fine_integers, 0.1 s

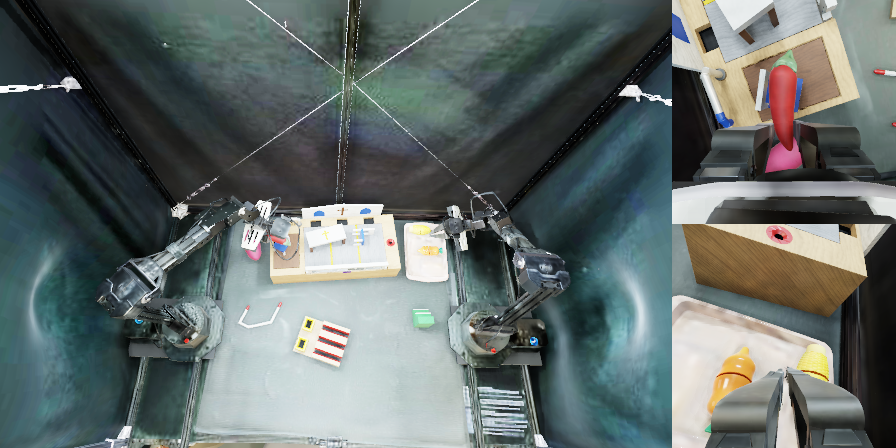R 325 -329 81, 4 74 -67, 94 19 27, 0. L 259 223 179, 4 -26 -96, -96 25 -11, 16. Camera -198 29 1249, 43 -2 -90, 2 -100 3
32468,-32852,8122,-14858,-20449,-9432,0,25855,22277,17943,18165,-23743,3541,1611

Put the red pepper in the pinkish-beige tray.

32462,-32857,8115,-14858,-20435,-9410,0,25954,22263,18442,18234,-23699,3771,0
